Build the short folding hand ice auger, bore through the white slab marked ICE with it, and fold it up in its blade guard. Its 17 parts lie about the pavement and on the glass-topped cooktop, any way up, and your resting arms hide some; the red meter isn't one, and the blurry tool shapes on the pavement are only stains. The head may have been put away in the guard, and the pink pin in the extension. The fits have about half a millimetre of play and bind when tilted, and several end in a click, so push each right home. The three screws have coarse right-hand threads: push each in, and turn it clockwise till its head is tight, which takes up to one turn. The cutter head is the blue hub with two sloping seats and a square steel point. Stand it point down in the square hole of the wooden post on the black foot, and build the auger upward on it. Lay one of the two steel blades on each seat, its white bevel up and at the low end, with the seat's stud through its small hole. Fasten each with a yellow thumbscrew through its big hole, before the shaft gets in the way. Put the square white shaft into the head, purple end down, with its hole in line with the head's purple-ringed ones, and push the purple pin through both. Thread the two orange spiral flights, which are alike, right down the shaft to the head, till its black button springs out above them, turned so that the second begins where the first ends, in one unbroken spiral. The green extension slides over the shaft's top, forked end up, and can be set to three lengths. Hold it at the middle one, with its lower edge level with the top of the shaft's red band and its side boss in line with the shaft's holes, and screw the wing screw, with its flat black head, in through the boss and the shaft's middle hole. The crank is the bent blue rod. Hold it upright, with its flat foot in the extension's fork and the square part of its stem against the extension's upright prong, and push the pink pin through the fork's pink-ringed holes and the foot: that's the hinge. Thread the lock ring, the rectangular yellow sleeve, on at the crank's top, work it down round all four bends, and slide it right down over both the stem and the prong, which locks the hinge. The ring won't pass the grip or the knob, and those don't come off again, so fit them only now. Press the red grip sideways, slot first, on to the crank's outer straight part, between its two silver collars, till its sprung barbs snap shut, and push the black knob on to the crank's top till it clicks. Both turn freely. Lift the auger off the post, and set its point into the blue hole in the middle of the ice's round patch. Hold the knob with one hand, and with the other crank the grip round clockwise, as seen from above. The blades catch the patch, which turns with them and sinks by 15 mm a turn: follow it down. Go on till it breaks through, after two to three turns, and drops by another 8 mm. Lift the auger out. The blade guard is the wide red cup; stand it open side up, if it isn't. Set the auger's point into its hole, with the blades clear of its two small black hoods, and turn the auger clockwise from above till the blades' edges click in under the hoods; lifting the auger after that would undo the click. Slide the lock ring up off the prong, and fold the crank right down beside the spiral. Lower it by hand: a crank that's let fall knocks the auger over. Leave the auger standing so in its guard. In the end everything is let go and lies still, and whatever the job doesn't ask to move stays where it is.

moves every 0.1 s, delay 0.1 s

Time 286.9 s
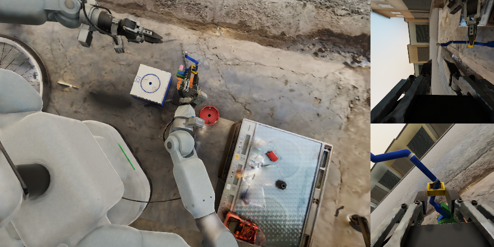C584 R508695328517515598574564478033e524666171 L481659338595511472489599500023e331608340

R486510504498500493490
R489510503495500486490
R491507502494499483490
R492505502494499482490e502500511
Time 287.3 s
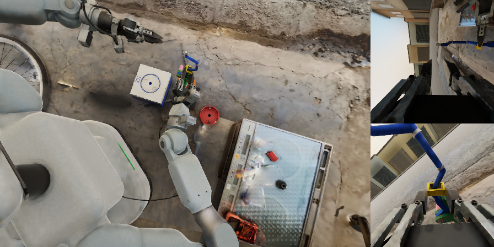C584 R504698330519516597581553475033e524667175 L481659338595511472489599500023e331608340

R495504501494499482490e501502509
R496504501494499483490
R498504500494500483490
R497504501494500482490
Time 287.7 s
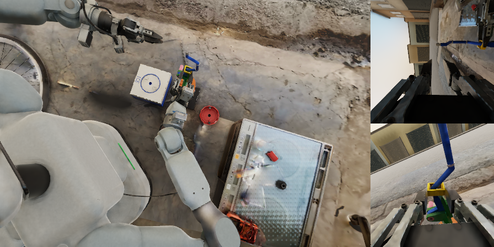C584 R503700330524519595592527472033e525667179 L481659338595511472489599500023e331608340

R496504501494499482490
R497504500494499482490
R498507500496499489490e499504504
R497510500498499497490e496509499
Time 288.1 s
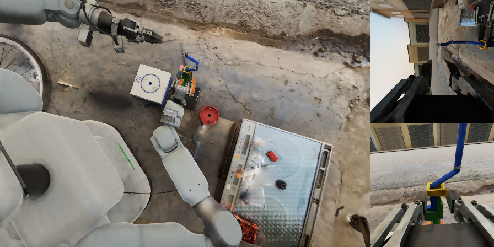C584 R503701330528519594596500471033e526665183 L481659338595511472489599500023e331608340

R500512500
R501510500
R500508500
R498508500
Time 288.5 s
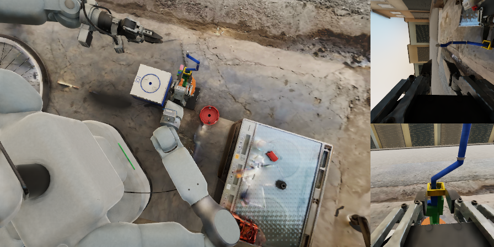C584 R503705330528520594596498471033e525667183 L481659338595511472489599500023e331608340

R498508500
R498508500
R499507500
R498505500
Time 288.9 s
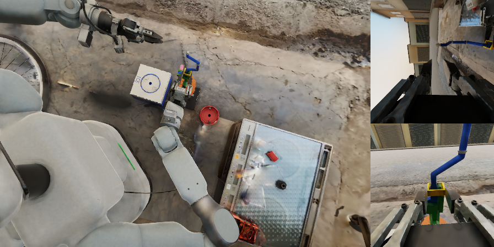C584 R503706330528519594596499471033e525668183 L481659338595511472489599500023e331608340

R498505500
R498505499
R498505499
R499505499
R499504499
R499504499
R499504499
R499504499
R499504499
R499503499
R499502500
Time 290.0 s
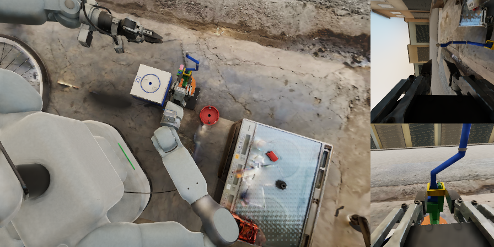C584 R503707330528520594596499472033e524668183 L481659338595511472489599500023e331608340

hold
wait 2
R499503500498500502490
R500504500495501503490
R500503500496500502490
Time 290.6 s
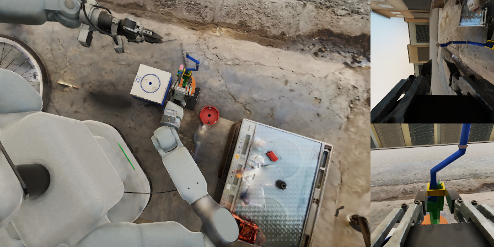C584 R503708330528522593596500471033e525668184 L481659338595511472489599500023e331608340

R499502500
R500503499
R501503499
R501503499
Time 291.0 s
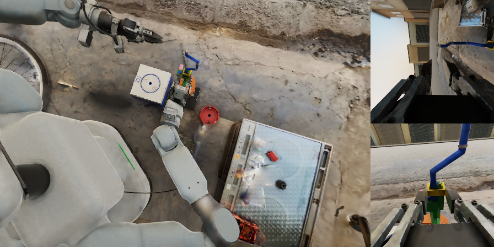C584 R502708330528524593596500471033e525668184 L481659338595511472489599500023e331608340

R501503499
R501503499
R501502499
R501502498
R500502499
R500502499
R499502499
R499502499
R500501500500500500514
R501500501500500500510
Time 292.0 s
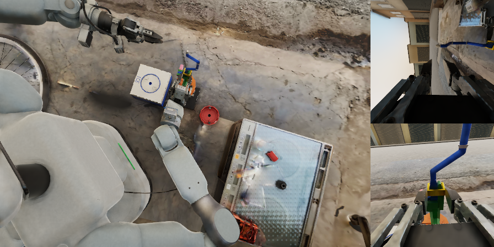C584 R503708330528524593596500471033e525668184 L481659338595511472489599500023e331608340

R501500501500500500507
R501494502
R500494502
R500494502
